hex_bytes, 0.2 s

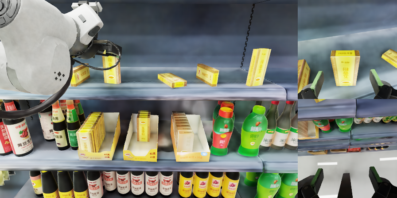R 442 138 419, 1 88 47, 100 1 -3, 86. L -144 89 620, 25 34 91, 97 -2 -25, 86. Camera 520, 0 37 93, 100 0 0

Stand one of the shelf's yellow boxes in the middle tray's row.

80080080080080080000080380386E7F87FB803000
